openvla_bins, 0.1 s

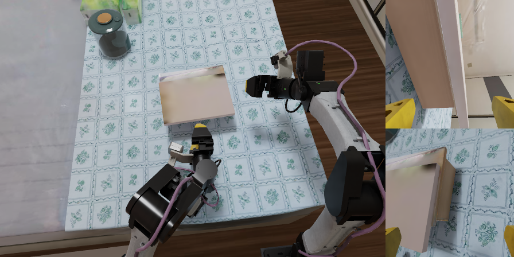R 213 -132 847, -49 -20 85, 87 -7 49, 94. L 17 14 867, -9 -85 52, 7 -52 -85, 68. Camera 874, -2 -45 -89

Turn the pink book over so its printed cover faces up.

128 128 128 128 129 129 255 129 127 129 130 129 125 180
